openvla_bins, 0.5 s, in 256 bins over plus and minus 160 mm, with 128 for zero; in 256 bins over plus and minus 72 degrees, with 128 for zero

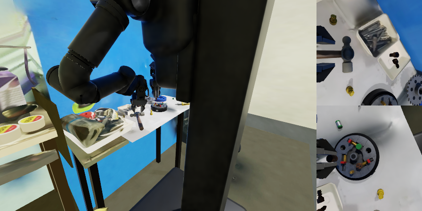R -16 -73 1052, 0 94 35, -87 17 -46, 14. L -123 25 865, -17 64 74, 97 -3 25, 35. Camera 393, 0 -94 -35

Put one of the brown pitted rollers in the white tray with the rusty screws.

56 157 133 128 96 116 0 128 128 128 128 128 128 85
